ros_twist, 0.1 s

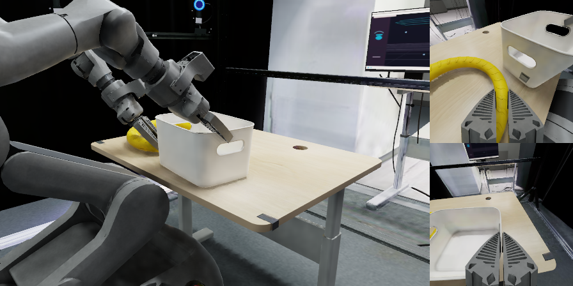R 407 -226 133, 74 -9 -66, -15 -99 -4, 5. L 445 111 33, 41 -50 -77, -76 -65 1, 34. Camera -164 -785 353, 66 69 -28, 72 -69 0

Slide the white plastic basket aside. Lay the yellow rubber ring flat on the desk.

right_twist: {linear: {x: 0.000, y: 0.000, z: 0.000}, angular: {x: 0.00, y: 0.00, z: 0.00}}
right_gripper: {position: 0.000}
left_twist: {linear: {x: -0.002, y: -0.003, z: -0.020}, angular: {x: 0.00, y: 0.00, z: 0.00}}
left_gripper: {position: 0.000}
